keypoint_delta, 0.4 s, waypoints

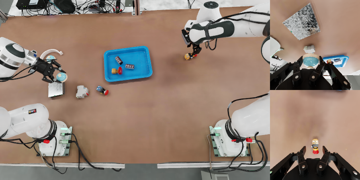R 333 937 674, -2 100 -3, -27 2 96, 70. L -513 889 466, 57 81 -15, 23 3 97, 67. Camera 1029, -5 92 38, 100 6 0

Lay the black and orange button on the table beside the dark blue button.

R505503502503501511501497501 L440506484495496464511501543
